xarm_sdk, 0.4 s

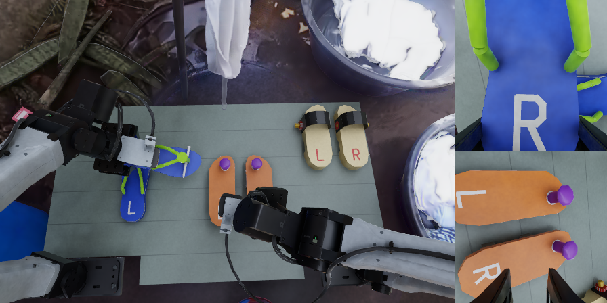R 152 -71 232, 46 27 -85, 89 -13 44, 27. L 272 204 223, 14 -24 -96, -97 16 -18, 63. Camera 55 3 883, 31 -3 -95, -3 -100 2
right.set_servo_cartesian([152.1, -71.5, 232.4, 152.3, -17.2, 90.6])
right.set_gripper_position(236)
left.set_servo_cartesian([271.8, 204.3, 222.9, -169.3, -12.1, -101.6])
left.set_gripper_position(550)

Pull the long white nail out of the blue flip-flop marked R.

right.set_servo_cartesian([155.8, -61.0, 252.0, 147.5, -13.3, 114.4])
right.set_gripper_position(232)
left.set_servo_cartesian([273.2, 157.5, 246.9, -168.3, -6.2, -122.6])
left.set_gripper_position(200)
